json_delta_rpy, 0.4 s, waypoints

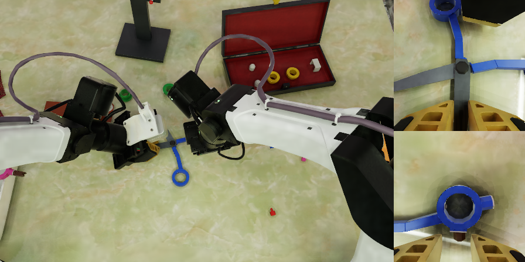R 301 -49 15, 26 4 -96, 22 -98 1, 24. L 289 66 15, 15 -69 -71, -97 -22 1, 12. Camera 2 3 707, 42 -4 -91, -2 -100 4

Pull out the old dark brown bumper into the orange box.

{"right": {"position": {"x": 0.9, "y": -0.8, "z": 0.0}, "rotation": {"roll": 0.3, "pitch": 0.0, "yaw": -0.6}, "grip": 0.22}, "left": {"rotation": {"roll": 0.0, "pitch": 0.0, "yaw": 0.1}, "grip": 0.00}}
